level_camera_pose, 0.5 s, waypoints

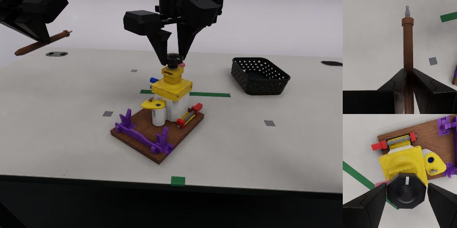R 6 137 387, 0 100 0, -77 0 -64, 51. L -264 108 399, 13 90 41, 96 -1 -29, 11. Camera 301, 1 60 80, 100 -2 0
R502534347500600500423500436051 L434527350513590541596499471011

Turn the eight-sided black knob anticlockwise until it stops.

R505527347497600502416498446056 L445528346515597520598488484000
